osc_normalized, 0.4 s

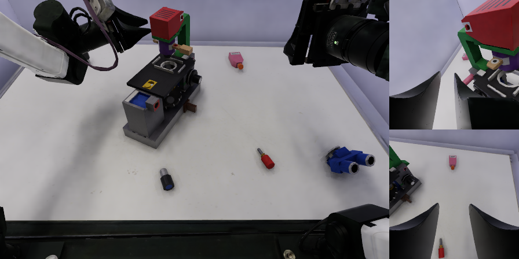R 318 -254 258, 95 10 -28, 11 -99 2, 52. L 499 81 210, 38 -90 21, -77 -44 -46, 23. Camera -85 -25 483, 64 -4 -76, -3 -100 3

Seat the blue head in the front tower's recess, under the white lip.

[-0.140, -0.265, -0.162, 0.163, 0.132, -0.227, -0.13, 0.000, 0.000, 0.000, 0.000, 0.000, 0.000, 0.48]
